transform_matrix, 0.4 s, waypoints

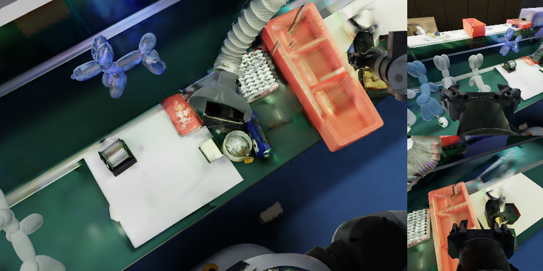R 381 -666 179, 55 -31 -78, -50 -87 -1, 56. L 303 463 297, 75 -30 -59, -38 -93 0, 102. Camera 108 46 1233, 28 -18 -94, -55 -84 0
right matrix: 0.669 -0.501 0.549 0.381 -0.393 -0.865 -0.311 -0.666 0.631 -0.008 -0.776 0.179; gripper: 0.056
left matrix: 0.543 -0.376 0.750 0.303 -0.223 -0.926 -0.303 0.463 0.809 -0.002 -0.587 0.297; gripper: 0.102

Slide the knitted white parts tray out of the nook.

right matrix: 0.688 -0.299 0.661 0.397 -0.220 -0.954 -0.203 -0.582 0.692 -0.006 -0.722 0.164
